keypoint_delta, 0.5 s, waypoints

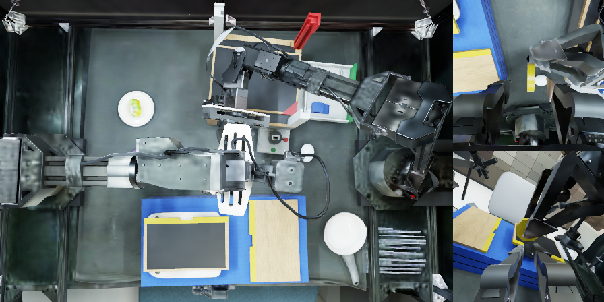R 28 628 27, -12 14 -98, -87 -50 4, 11. L 44 594 13, 26 96 4, 6 -6 100, 41. Camera 848, 2 100 8, 100 -2 0

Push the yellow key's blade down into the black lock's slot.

R500500500490495501510506500 L501508505495502494496501505
